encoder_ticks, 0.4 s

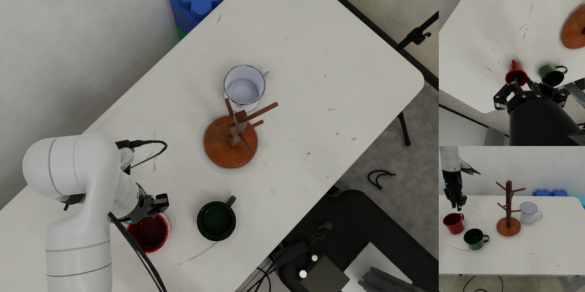R joints 53 63 135 -64 -46 -105 14, 475 238 151, -20 9 -98, -25 -97 -4, 36. Camera 433 70 914, 13 -7 -99, -47 -88 0
2652,2767,3589,1317,1519,850,2210,36

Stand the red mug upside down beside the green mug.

2613,2789,3531,1467,1565,828,2199,37
